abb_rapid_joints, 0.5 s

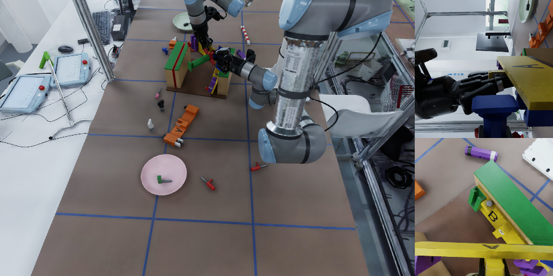R joints 35 -26 88 -129 118 195, 433 -14 229, -19 -16 -97, -64 76 0, 21. L joints -6 -113 -94 -194 -39 85, 392 90 267, 82 -58 -1, 0 1 -100, 26. Camera 377 1112 1026, 3 -58 -82, -100 -4 0
T_ROB_R: MoveAbsJ [35.2,-26.3,88.0,-128.5,118.4,195.4], vmax, fine, tool0;
T_ROB_R: g_MoveTo 21.3;
T_ROB_L: MoveAbsJ [-6.2,-112.7,-93.8,-194.4,-39.1,84.8], vmax, fine, tool0;
T_ROB_L: g_MoveTo 25.8;

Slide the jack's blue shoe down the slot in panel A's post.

T_ROB_R: MoveAbsJ [35.2,-26.6,87.9,-128.3,118.3,195.5], vmax, fine, tool0;
T_ROB_R: g_MoveTo 0.2;
T_ROB_L: MoveAbsJ [-6.3,-112.9,-93.1,-194.8,-39.2,84.7], vmax, fine, tool0;
T_ROB_L: g_MoveTo 0.4;
